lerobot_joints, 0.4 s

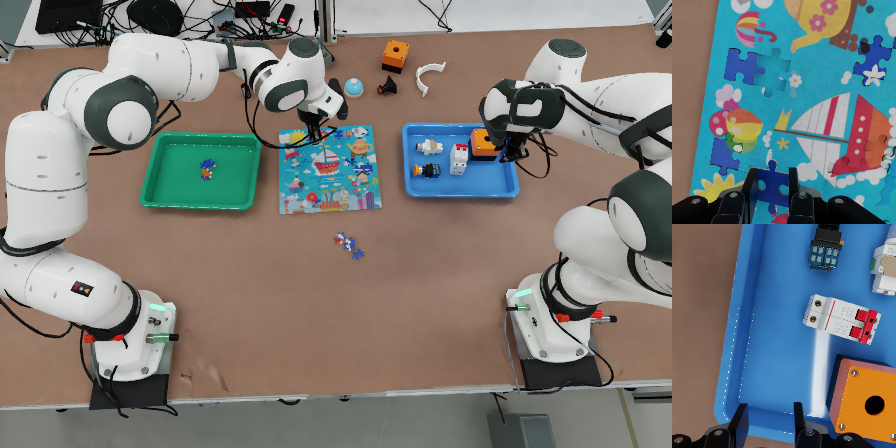R joints -36 -24 52 -157 30 137 -107, 370 -449 152, 0 0 -100, 99 14 0, 36. L joints -21 46 -26 -92 27 132 18, 517 60 55, 2 0 -100, -97 -23 -2, 25. Camera -233 9 1076, 41 0 -91, -4 -100 -1
{"right_j1.pos": -36.4, "right_j2.pos": -24.1, "right_j3.pos": 52.1, "right_j4.pos": -157.1, "right_j5.pos": 29.7, "right_j6.pos": 137.4, "right_j7.pos": -107.1, "right_grip.pos": 40, "left_j1.pos": -21.3, "left_j2.pos": 45.6, "left_j3.pos": -26.1, "left_j4.pos": -91.9, "left_j5.pos": 26.7, "left_j6.pos": 132.5, "left_j7.pos": 18.4, "left_grip.pos": 28}

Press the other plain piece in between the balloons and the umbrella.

{"right_j1.pos": -36.4, "right_j2.pos": -24.1, "right_j3.pos": 52.1, "right_j4.pos": -157.1, "right_j5.pos": 29.7, "right_j6.pos": 137.4, "right_j7.pos": -107.1, "right_grip.pos": 40, "left_j1.pos": -28.8, "left_j2.pos": 60.9, "left_j3.pos": -26.7, "left_j4.pos": -66.9, "left_j5.pos": 28.0, "left_j6.pos": 122.1, "left_j7.pos": 29.4, "left_grip.pos": 17}
